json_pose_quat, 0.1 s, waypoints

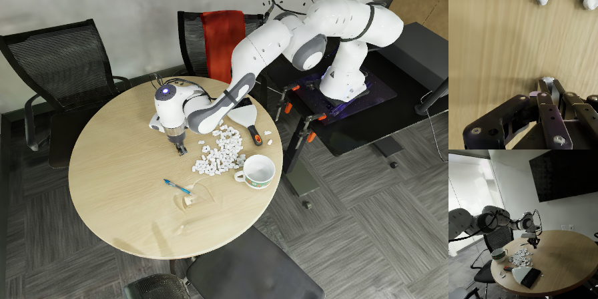R 784 -11 14, 0 0 -100, -5 100 0, 10. Camera 864 583 897, -24 -50 -83, -90 43 0
{"arm": {"position": [0.784, -0.011, 0.014], "rotation": [0.001, 0.027, -1.000, 0.001], "gripper": 0.010}}

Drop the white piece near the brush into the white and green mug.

{"arm": {"position": [0.782, -0.011, 0.015], "rotation": [0.004, 0.027, -1.000, 0.001], "gripper": 0.000}}
